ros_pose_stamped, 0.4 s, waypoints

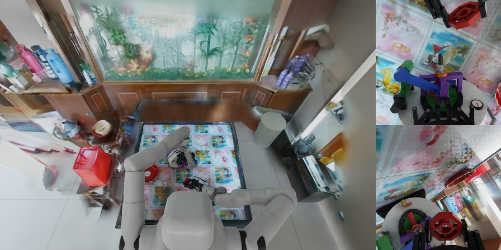R 354 13 126, 47 75 -47, -59 66 47, 51. L 499 44 174, 0 -2 -100, -44 90 -1, 9. Camera -72 14 1237, 64 0 -77, 2 -100 1
right_pose: {position: {x: 0.3535, y: 0.0128, z: 0.1258}, orientation: {x: -0.193, y: 0.837, z: 0.363, w: 0.362}}
right_gripper: {position: 0.0513}
left_pose: {position: {x: 0.4987, y: 0.0443, z: 0.1742}, orientation: {x: 0.227, y: -0.974, z: 0.008, w: 0.004}}
left_gripper: {position: 0.0093}

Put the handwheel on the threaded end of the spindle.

right_pose: {position: {x: 0.3781, y: 0.0041, z: 0.1153}, orientation: {x: -0.002, y: 0.791, z: 0.433, w: 0.432}}
right_gripper: {position: 0.0104}
left_pose: {position: {x: 0.4990, y: 0.0441, z: 0.1743}, orientation: {x: 0.227, y: -0.974, z: 0.008, w: 0.004}}
left_gripper: {position: 0.0000}
